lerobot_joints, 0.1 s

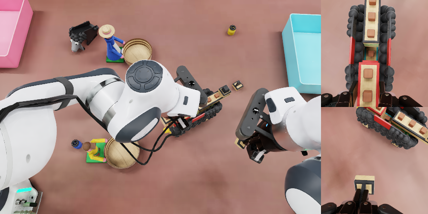R joints 18 -58 46 -165 48 120 -36, 156 -226 235, 10 17 -98, 89 -45 1, 6. L joints -116 21 48 -126 -28 152 10, 256 -31 162, 13 -22 -97, -84 -54 1, 31. Camera -4 -1 896, 36 3 -93, 3 -100 -2
{"right_j1.pos": 18.3, "right_j2.pos": -58.4, "right_j3.pos": 46.3, "right_j4.pos": -165.1, "right_j5.pos": 48.3, "right_j6.pos": 120.5, "right_j7.pos": -35.7, "right_grip.pos": 7, "left_j1.pos": -115.8, "left_j2.pos": 20.8, "left_j3.pos": 48.2, "left_j4.pos": -126.0, "left_j5.pos": -28.2, "left_j6.pos": 151.9, "left_j7.pos": 10.2, "left_grip.pos": 35}

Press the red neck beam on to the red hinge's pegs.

{"right_j1.pos": 18.3, "right_j2.pos": -58.4, "right_j3.pos": 46.3, "right_j4.pos": -165.1, "right_j5.pos": 48.3, "right_j6.pos": 120.5, "right_j7.pos": -35.7, "right_grip.pos": 0, "left_j1.pos": -115.8, "left_j2.pos": 21.0, "left_j3.pos": 48.2, "left_j4.pos": -126.0, "left_j5.pos": -28.0, "left_j6.pos": 152.0, "left_j7.pos": 10.3, "left_grip.pos": 0}
